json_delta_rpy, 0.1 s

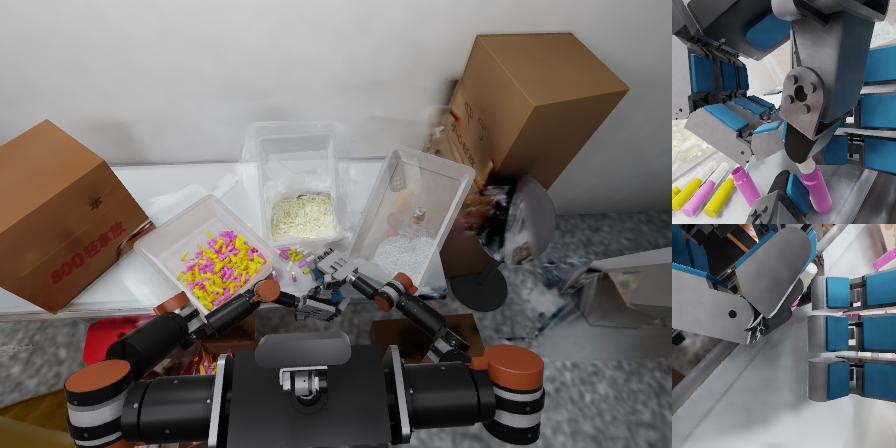R 443 -16 61, -24 15 -96, -96 -17 22, 3, tips -98 -73 131, -84 -88 118, -55 -96 105, -30 -110 99. L 446 -37 35, 97 -20 -16, -19 -98 6, 9, tips -101 72 131, -87 96 123, -56 102 111, -30 114 101. Camera -103 -37 1370, 53 -4 -84, -5 -100 1

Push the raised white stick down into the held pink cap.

{"right": {"position": {"x": 0.0, "y": -0.1, "z": -0.5}, "grip": 0.01}, "left": {"grip": 0.06}}
